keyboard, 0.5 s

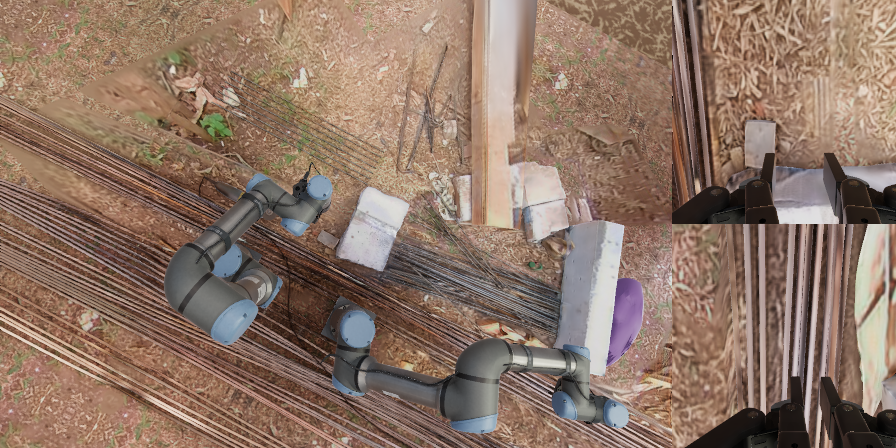R 976 1492 -357, 2 100 -1, 45 0 89, 15. L 102 1475 305, 7 100 -3, 43 0 90, 34. Camera 1686, 11 98 17, 99 -11 0

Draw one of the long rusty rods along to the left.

R> d37 f95 w23 x1 L> x1
